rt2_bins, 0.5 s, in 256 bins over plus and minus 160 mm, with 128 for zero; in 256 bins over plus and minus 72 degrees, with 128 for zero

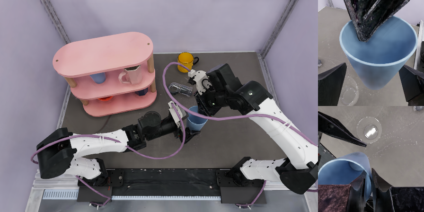R 205 -119 272, 36 47 -80, 71 -70 -9, 7. L 176 -90 229, 37 -92 -10, -93 -37 1, 88. Camera -165 10 960, 49 4 -87, 1 -100 -4

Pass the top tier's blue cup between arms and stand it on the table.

0 134 107 126 128 129 127 255 121 146 128 128 128 128 0
